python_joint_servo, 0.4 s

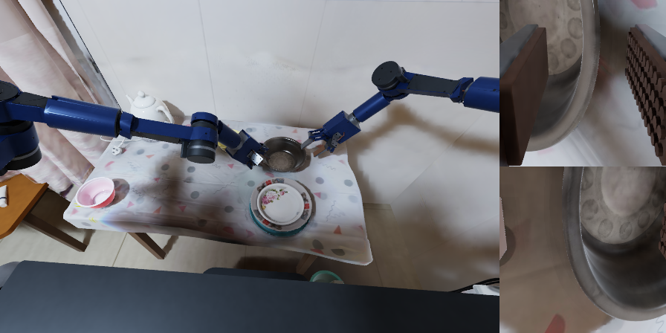R joints -10 58 -54 -43 -55 16, 590 -178 75, 0 58 -82, 0 82 58, 57. L joints 11 70 -85 -58 40 46, 529 -5 75, 37 -44 -82, -53 63 -57, 31. Torso joints 30. Base. Head 4 51. Camera 21 6 671, 62 5 -78, 7 -100 0
right.servo_j([-0.179, 1.005, -0.944, -0.750, -0.967, 0.279])
right.gripper.move(0.057)
left.servo_j([0.188, 1.215, -1.487, -1.016, 0.692, 0.798])
left.gripper.move(0.031)
torso.move(0.030)
base.move(0.000, 0.000, 0.000)
head.move(0.070, 0.889)

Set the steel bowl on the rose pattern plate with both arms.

right.servo_j([-0.191, 1.025, -0.931, -0.749, -0.953, 0.273])
right.gripper.move(0.035)
left.servo_j([0.205, 1.246, -1.448, -1.002, 0.682, 0.801])
left.gripper.move(0.029)
head.move(0.068, 0.887)
